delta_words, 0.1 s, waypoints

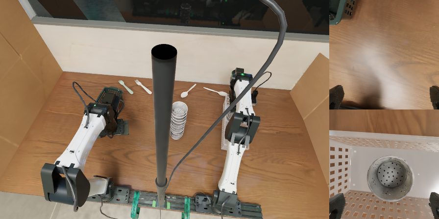R 413 808 569, 34 94 4, -13 9 -99, 91. L -218 754 373, -3 99 16, 99 1 14, 92. Camera 930, 1 83 56, 100 -2 0

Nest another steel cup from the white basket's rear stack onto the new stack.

R right 7 down 5 near 1 cw 1 tipright 1 open 1 L right 1 up 1 away 1 tipaway 0 open 1
